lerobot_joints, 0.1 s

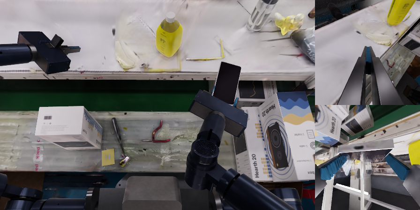R joints 77 102 135 97 119 -65 105, 376 -234 565, 71 -39 -59, 49 87 3, 80. L joints -75 57 77 -88 -1 -47 -130, 544 282 582, 53 -53 -66, -70 -72 1, 0. Camera 74 -10 1261, 36 0 -93, 0 -100 0
{"right_j1.pos": 77.0, "right_j2.pos": 102.2, "right_j3.pos": 135.3, "right_j4.pos": 96.9, "right_j5.pos": 118.7, "right_j6.pos": -64.6, "right_j7.pos": 104.8, "right_grip.pos": 86, "left_j1.pos": -75.4, "left_j2.pos": 56.9, "left_j3.pos": 77.0, "left_j4.pos": -88.2, "left_j5.pos": -1.2, "left_j6.pos": -46.9, "left_j7.pos": -129.8, "left_grip.pos": 0}

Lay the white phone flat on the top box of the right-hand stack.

{"right_j1.pos": 77.2, "right_j2.pos": 102.4, "right_j3.pos": 134.3, "right_j4.pos": 97.0, "right_j5.pos": 119.6, "right_j6.pos": -65.9, "right_j7.pos": 106.0, "right_grip.pos": 42, "left_j1.pos": -75.4, "left_j2.pos": 56.9, "left_j3.pos": 77.0, "left_j4.pos": -88.2, "left_j5.pos": -1.2, "left_j6.pos": -46.9, "left_j7.pos": -129.8, "left_grip.pos": 0}
